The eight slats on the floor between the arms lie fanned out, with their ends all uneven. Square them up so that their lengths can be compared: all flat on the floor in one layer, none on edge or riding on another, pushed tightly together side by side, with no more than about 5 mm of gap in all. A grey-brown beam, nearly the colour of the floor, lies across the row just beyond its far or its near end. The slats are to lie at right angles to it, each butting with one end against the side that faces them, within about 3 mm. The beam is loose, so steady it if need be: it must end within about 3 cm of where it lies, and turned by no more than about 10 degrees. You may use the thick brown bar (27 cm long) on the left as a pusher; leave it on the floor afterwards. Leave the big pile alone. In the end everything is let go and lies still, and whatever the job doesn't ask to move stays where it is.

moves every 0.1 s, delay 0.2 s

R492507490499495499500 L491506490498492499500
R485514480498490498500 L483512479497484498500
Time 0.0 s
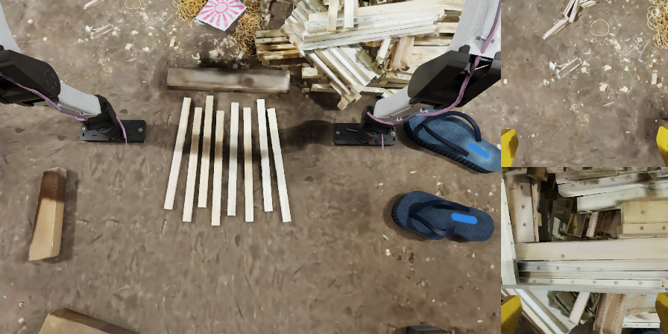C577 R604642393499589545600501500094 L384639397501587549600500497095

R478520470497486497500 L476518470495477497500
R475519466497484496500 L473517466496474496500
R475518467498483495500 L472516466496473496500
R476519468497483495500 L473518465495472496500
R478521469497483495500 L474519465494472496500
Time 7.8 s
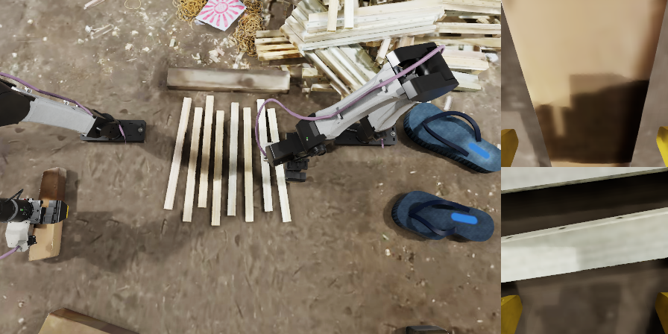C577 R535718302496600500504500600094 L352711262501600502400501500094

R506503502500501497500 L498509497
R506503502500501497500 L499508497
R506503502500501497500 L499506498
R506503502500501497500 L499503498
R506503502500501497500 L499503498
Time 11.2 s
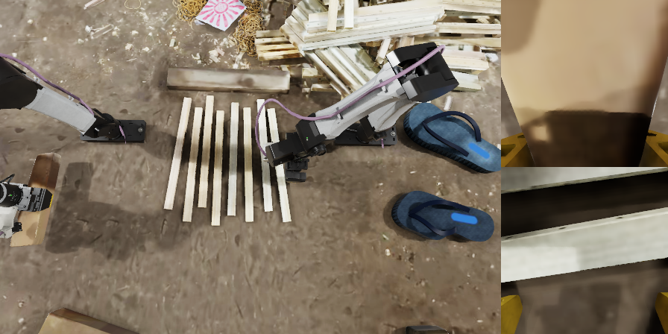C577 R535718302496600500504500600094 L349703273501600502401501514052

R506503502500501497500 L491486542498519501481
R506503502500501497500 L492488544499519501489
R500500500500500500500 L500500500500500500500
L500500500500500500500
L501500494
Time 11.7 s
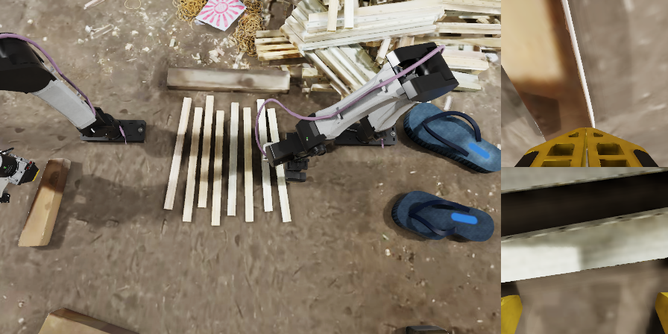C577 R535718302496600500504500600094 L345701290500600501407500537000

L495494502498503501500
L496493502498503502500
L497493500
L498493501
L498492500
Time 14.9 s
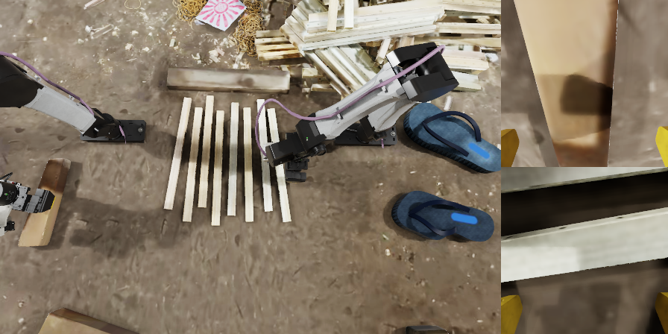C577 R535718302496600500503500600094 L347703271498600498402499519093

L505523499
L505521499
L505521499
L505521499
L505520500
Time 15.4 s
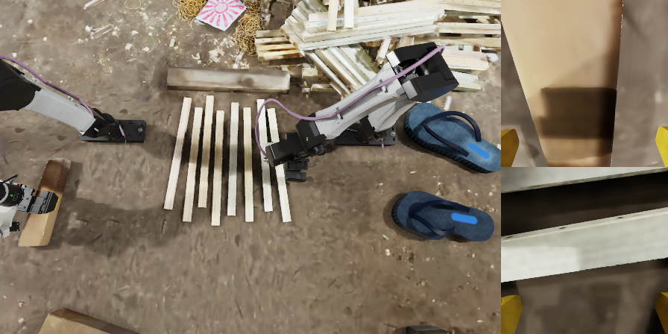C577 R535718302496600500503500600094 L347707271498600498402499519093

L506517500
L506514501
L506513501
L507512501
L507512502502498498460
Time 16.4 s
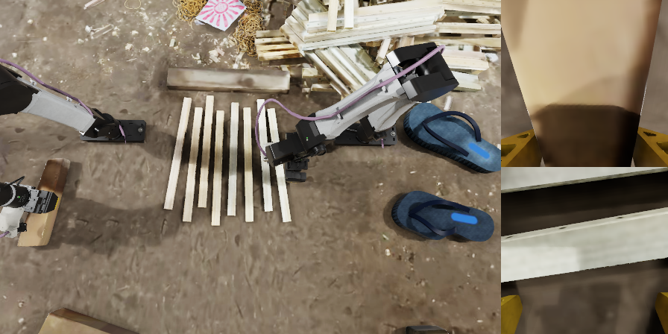C577 R535718302496600500503500600094 L348711270500600498402501518057

L498502501
L498502501
L498502501
L498502501
L498502501
L498502501
L498502501
L498502501
L498502501
L498502501
L498502501
L498502501
L499502501
L499487501
L499473501
L498459505501503500490
L496447509501506500490
L496454508500505501490
L498465508500504501490
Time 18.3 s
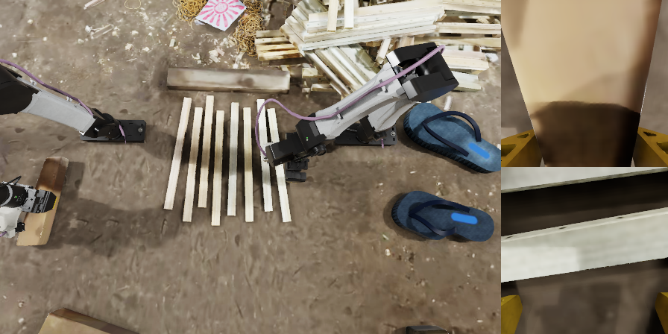C577 R535718302496600500503500600094 L348708271502600501402502519057

L500477507
L500482505
L498482502
L497482500497501502490
L497484500497501502490
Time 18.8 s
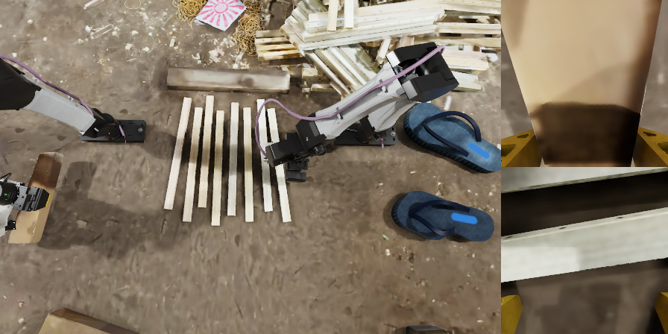C577 R535718302496600500503500600094 L348702272503600503402502522057

L498487500497501502490
L499493500
hold
hold
hold
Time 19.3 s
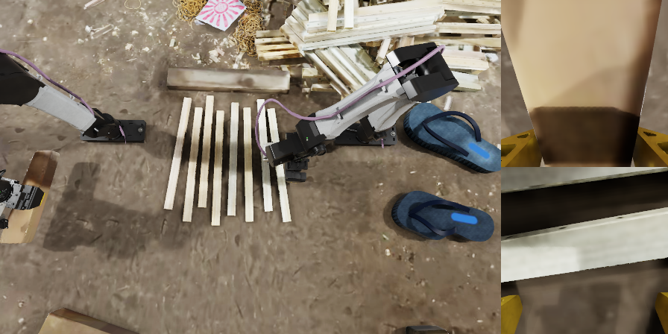C577 R535718302496600500503500600094 L348697273501600501403501523057

L499501499
L499501499
L499501499
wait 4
L497500514500505500490
L495499528500511500490
L494499541500515500490
L497498547500517500490
L499499547500516500490
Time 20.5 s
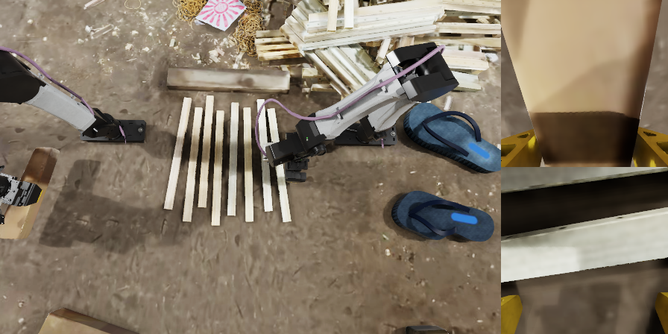C577 R535718302496600500503500600094 L345697277500600500405500530057

L500499546501516499490
L501500546501516499490
L502501546501515498490
L503501546501515498490
L503501546501514497490
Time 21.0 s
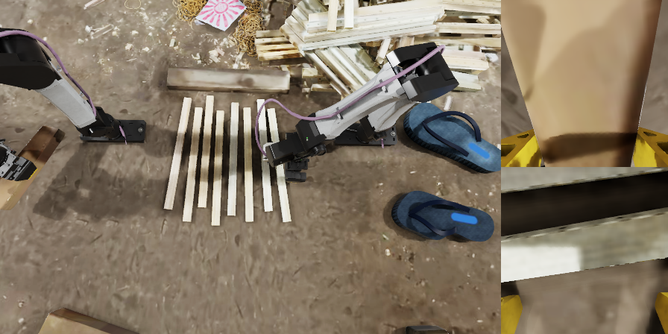C577 R535718302496600500503500600094 L341695295498600498416499554057

L503501545501513497490
L503502545501512497490
L505502544500512497490
L506502543500512497490
L507502542500512497490
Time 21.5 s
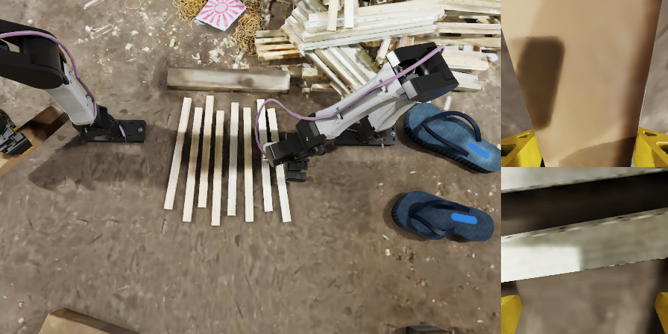C577 R535718302496600500503500600094 L338694315496600499432498574057

L510503540499512497490
L512503540499512497490
L513503539499512498490
L516503537499511498490
L519503536499511498490
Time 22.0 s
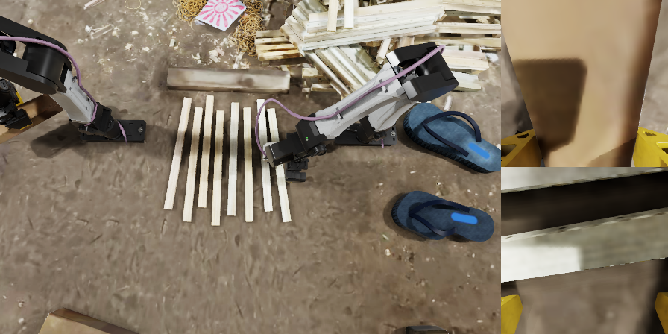C577 R535718302496600500503500600094 L338693334496600500453498588057

L520503535498511498490
L524504534498512497490
L527504532498512497490
L527504530498512498490
L530504528497512498490
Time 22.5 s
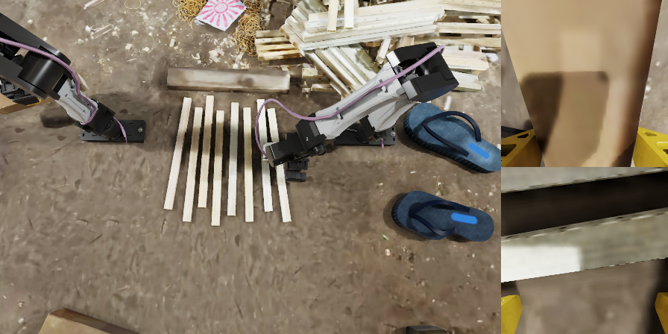C577 R535718302496600500503500600094 L344693352496600502475497597057

L532504526497512498490
L532504524497512498490
L534504521497511499490
L536504518497512499490
L536504517497512499490
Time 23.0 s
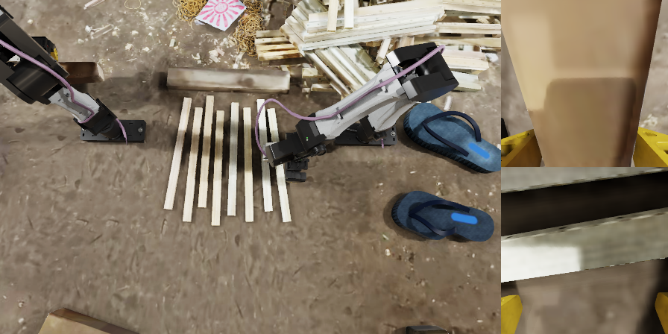C577 R535718302496600500503500600094 L356693367497600503499497600057

L538504513497512499490
L539504510497511500490
L540504509497511500490
L540504505497512500490
L540504502496512500490
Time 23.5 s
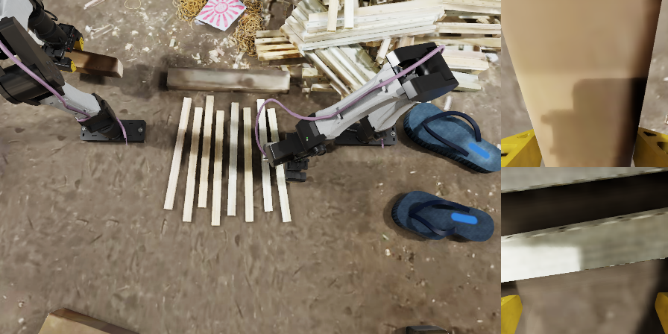C577 R535718302496600500503500600094 L372693377498600503523497597057

L540504500496512501490
L541504496496512501490
L540504494497511501490
L538504492497511501490
L538504488497511502490
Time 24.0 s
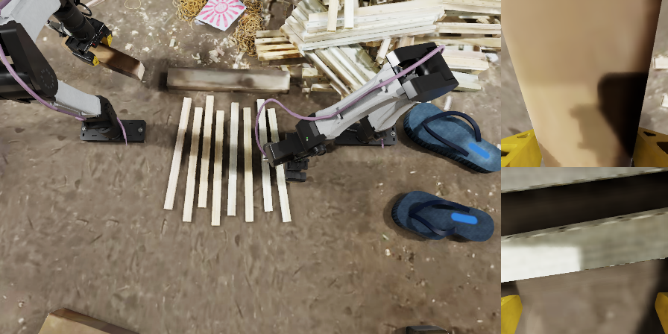C577 R535718302496600500503500600094 L390693381500600504546497589057

L538504486497512502490
L537504484497512502490
L534504481497512502490
L533504478497511503490
L532504477497512503490
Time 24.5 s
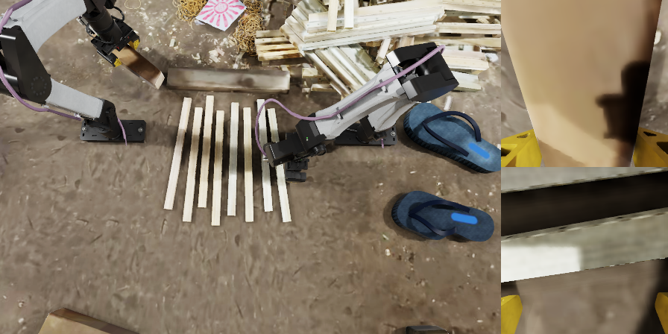C577 R535718302496600500503500600094 L409693379501600504566497575057

L531504474498512503490
L528504472498512503490
L527504471498511503490
L524504469498511504490
L522504467498511504490
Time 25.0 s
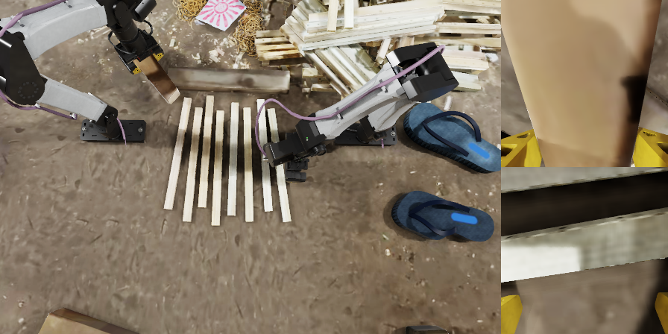C577 R535718302496600500503500600094 L426693371502600503582497557057

L521504466499512504490
L517504464499512504490
L515504463499512504490
L513504463499511504490
L509504462500512504490
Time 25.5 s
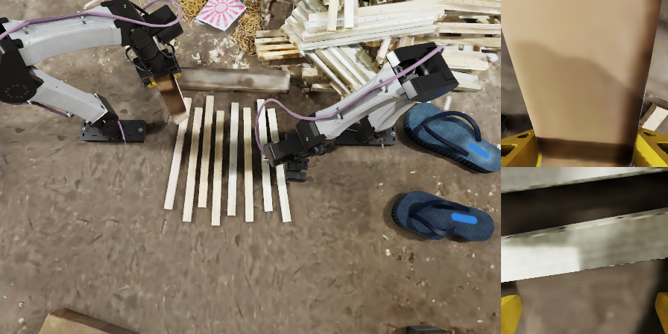C577 R535718302496600500503500600094 L439693357503600502593497535057

L507504461500512504490
L505504461500512504490
L502505460501512504490
L499505460501512504490
L497505461501511504490
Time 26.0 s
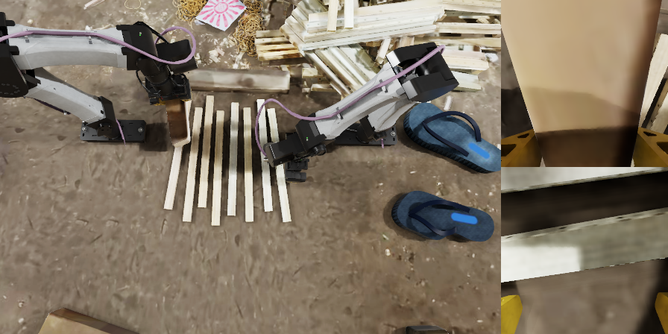C577 R535718302496600500503500600094 L447693338503600501599497509057

L494506462502511504490
L491507461502511504490
L490507462502512504490
L488508463502512504490
L487509464503511504490
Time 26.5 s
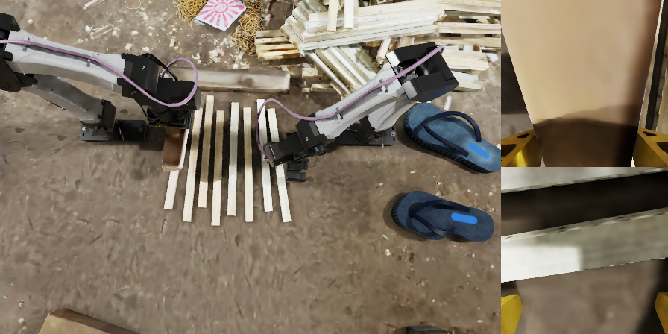C577 R535718302496600500503500600094 L448693319504600500599496485057

L488510464503511504490
R498495500 L490511464503512503490
R497490500 L493510464503512502490
R495486500 L496508463503512501490
R488487500 L501506462503512501490
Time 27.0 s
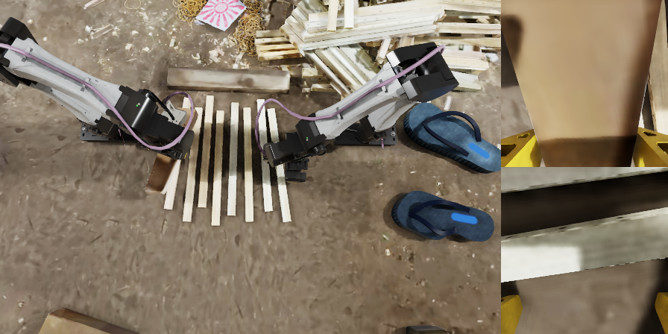C577 R535718302496600500503500600094 L444695303501600500594499465057

R479489499 L505505461502513500490
R475493498499500504500 L506505462502513500490
R471494500499500503500 L506505463502516500490
R466493500499499504500 L507506464503519500490
R462491500499499505500 L509506465503523500490
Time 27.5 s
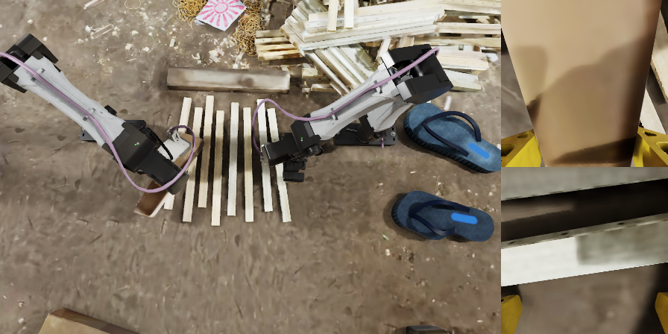C577 R533718302500600500504500600094 L444696285501600500583499445057

R460491500499499506500 L510507466503525500490
R455491500499500508500 L512507467503527500490
R452491501500501509500 L514507468503527500490
R452492501500501509500 L515507468503528500490
R453492502500501509500 L515507469503528500490
